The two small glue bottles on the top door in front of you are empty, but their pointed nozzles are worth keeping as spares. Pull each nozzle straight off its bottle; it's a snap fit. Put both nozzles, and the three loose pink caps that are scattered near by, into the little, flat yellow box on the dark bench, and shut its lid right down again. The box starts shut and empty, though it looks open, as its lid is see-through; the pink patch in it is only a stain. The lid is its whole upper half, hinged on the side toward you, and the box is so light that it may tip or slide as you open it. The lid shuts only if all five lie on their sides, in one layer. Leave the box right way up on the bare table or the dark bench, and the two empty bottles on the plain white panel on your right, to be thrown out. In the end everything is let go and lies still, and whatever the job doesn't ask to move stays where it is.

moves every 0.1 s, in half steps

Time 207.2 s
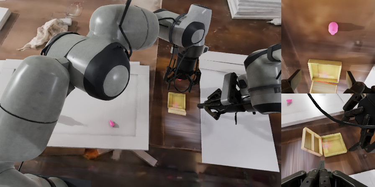C562 R569703343437575522533501594000e577554272 L552714364492588454599505491088e475605325

R498502512502500502540 L423432496512476513500
R493502523502500502540 L400452491514468516500
R492502529502500502540 L394470489516466516500
R487502552502500504528 L382482491518462518500
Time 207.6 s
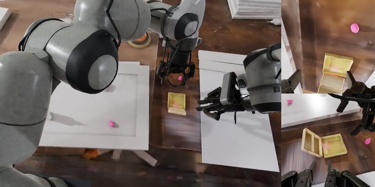C562 R568702344437574521532500595033e576555273 L542705367493590458599510503088e468592322

R483504573503500506515 L378488492520460518500
R484508581501500508500 L386490489520462516500
R480516595501502508500 L386490489520462514500
R479522606501502508500 L386488489520460514500
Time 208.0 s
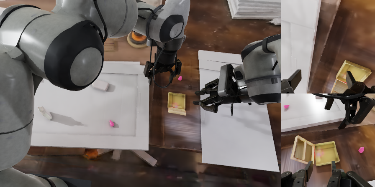C562 R565701352434572521530499595041e575557277 L529704369493593463597515520088e462582318

R478524612501502508500 L386486489520460512500
R476524614499502510500 L382486491520458512462
R477522616499504510500 L380486489522456511462
R482520607501504510500e492552578 L388486488519460510463
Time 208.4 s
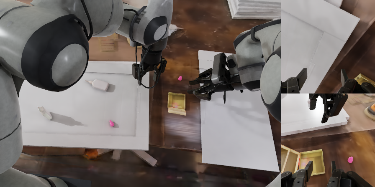C562 R561702365432570520528500596041e571562286 L515704370495595470591517538061e456573313

R484520599501504510500e497550569 L386486489521458509481
R486516593502504512500 L386484489521456509500
R489512584502506512500 L392484488519458508500
R490512578503506510500 L389484486519458506500
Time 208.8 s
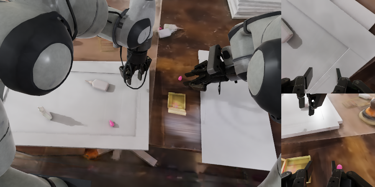C562 R558702374430568520527500596041e571566292 L504703372495597476583517553050e452568308

R491512572503506510500 L385484487519456506500
R490512564501506510500 L394486488519458506500
R493510555501506508500 L391484486519458504500
R494510549501506508500 L389484486521456503500
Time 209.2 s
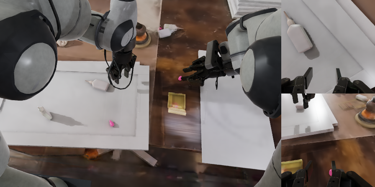C562 R557703381429567520527500596041e570569296 L489702374497598483570515570050e447562303

R495510543501506508500 L397484485519460504500
R496508535501506508500 L393484484518458502500
R500508530501506508500 L393484486518458502500
R499508526501506508500 L405484484516462500500
